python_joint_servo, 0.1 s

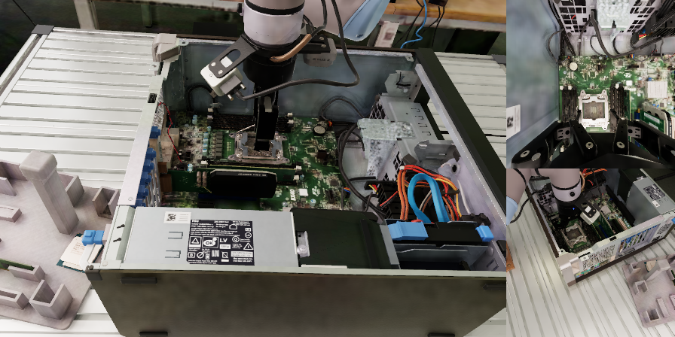R joints 57 -104 143 -130 -88 58, 330 -49 61, 1 0 -100, 100 -1 1, 64. Camera 810 -105 492, -67 7 -73, 2 100 8
arm.servo_j([0.992, -1.816, 2.501, -2.272, -1.541, 1.009])
arm.gripper.move(0.064)

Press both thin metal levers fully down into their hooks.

arm.servo_j([0.993, -1.802, 2.513, -2.296, -1.543, 1.010])
